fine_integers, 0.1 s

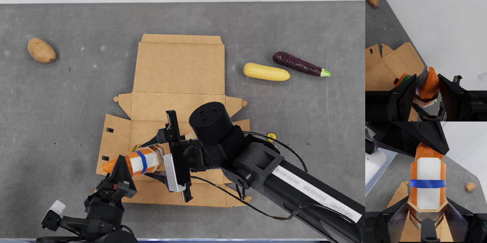R 228 66 211, 10 86 -51, 85 19 49, 50. L 197 111 259, 98 -7 -18, 13 -48 87, 34. Camera -15 -15 848, 46 2 -89, 2 -100 -1
22790,6631,21114,-12474,-20758,-12601,4960,19660,11122,25864,17454,9642,13851,3421

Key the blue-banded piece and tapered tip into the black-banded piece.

23217,6837,21320,-12037,-21250,-14255,772,19730,11290,25595,17962,10917,12711,0
